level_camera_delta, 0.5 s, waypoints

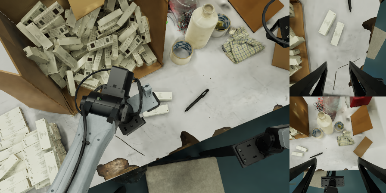R 367 449 331, -16 88 45, 94 -1 35, 98. L -34 637 143, 25 96 13, 52 -2 -85, 54. Camera 754, 0 95 31, 100 0 0

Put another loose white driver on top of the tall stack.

R500500500500500500500 L554512538503537496501
